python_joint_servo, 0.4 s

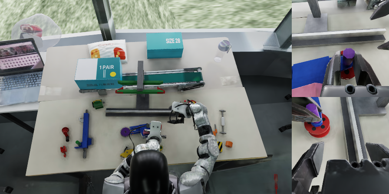R joints -59 -43 27 39 15 5 76, 357 -111 66, 13 71 -69, 99 -13 6, 68. L joints -34 3 -37 -17 -49 50 67, 314 -39 62, 85 -13 -51, -14 -99 1, 16. Camera -30 8 1063, 45 0 -90, -3 -100 -2
right.servo_j([-1.035, -0.742, 0.473, 0.678, 0.256, 0.083, 1.333])
right.gripper.move(0.068)
left.servo_j([-0.590, 0.052, -0.651, -0.298, -0.850, 0.865, 1.178])
left.gripper.move(0.016)

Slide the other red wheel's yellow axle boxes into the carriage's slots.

right.gripper.move(0.069)
left.servo_j([-0.574, 0.058, -0.674, -0.294, -0.828, 0.841, 1.168])
left.gripper.move(0.000)
